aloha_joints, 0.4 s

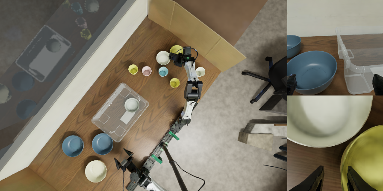R joints -53 130 98 -39 -19 -73, 348 -622 48, 44 -3 -90, 32 -93 19, 29. L joints -5 -1 1 -7 5 0, 241 222 180, 98 -14 -12, -14 -99 1, 93. Camera 307 -146 1443, 5 -6 -100, -79 -61 0
[-0.084, -0.010, 0.009, -0.123, 0.086, -0.004, 1.00, -0.917, 2.273, 1.714, -0.686, -0.337, -1.270, 0.31]

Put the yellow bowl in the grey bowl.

[-0.084, -0.010, 0.009, -0.123, 0.086, -0.004, 1.00, -0.923, 2.303, 1.759, -0.702, -0.347, -1.273, 0.25]
